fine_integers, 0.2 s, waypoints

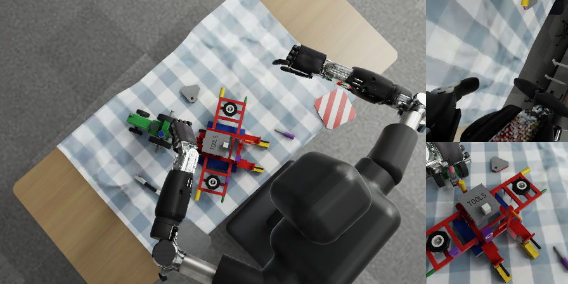R 393 -286 141, 65 33 -68, 53 44 72, 42, tips 16 18 146, -1 83 140, -2 40 81, -17 39 79, -33 39 78. L 471 108 102, 37 18 -91, 42 -91 0, 14, tips 4 33 145, 19 73 135, 14 40 79, 28 40 75, 44 41 72. Camera 292 112 1104, 7 -7 -99, -70 -72 0
39325,-28560,14120,11542,22376,8857,4209,1572,1774,14613,-146,8303,14044,-207,3987,8130,-1674,3894,7922,-3307,3935,7836,47121,10771,10249,-29117,-6408,-6276,1444,417,3292,14455,1928,7309,13475,1371,4038,7895,2799,3985,7519,4422,4050,7205

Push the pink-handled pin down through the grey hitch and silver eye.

39347,-28547,14123,11552,22360,8884,4786,1573,1781,14613,-141,8261,14038,-207,3988,8127,-1674,3894,7922,-3307,3936,7834,47176,10652,10286,-29161,-6365,-6272,0,420,3273,14460,1929,7314,13476,1371,4038,7895,2799,3985,7519,4422,4050,7205
